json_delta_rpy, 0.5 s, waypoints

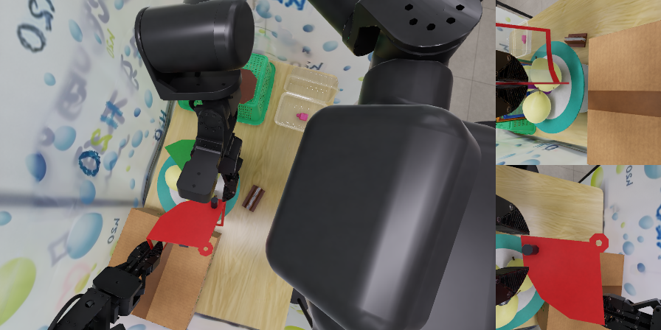R 234 7 403, 1 51 -86, 100 0 1, 40. L 344 163 337, -11 -56 -82, 99 -11 -6, 3. Camera 156 19 973, 4 -15 -99, -97 -25 0

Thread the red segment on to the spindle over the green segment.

{"right": {"position": {"x": -1.6, "y": 19.6, "z": -35.5}, "rotation": {"roll": 0.1, "pitch": 0.6, "yaw": -0.5}}, "left": {"position": {"x": 0.3, "y": 0.4, "z": 0.5}, "grip": 0.00}}
